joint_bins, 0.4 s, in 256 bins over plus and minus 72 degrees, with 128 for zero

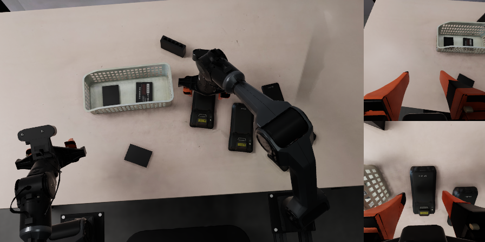R joints 29 123 -89 1 61 38, 365 -92 60, 0 0 -100, -20 -98 0, 81. L joints 4 51 -29 -1 39 3, 222 319 167, 57 6 -82, 9 -100 -1, 67. Camera 2 17 1105, 26 -3 -96, -10 -99 0

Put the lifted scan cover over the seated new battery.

127 133 130 129 120 128 204 128 128 128 128 128 128 175
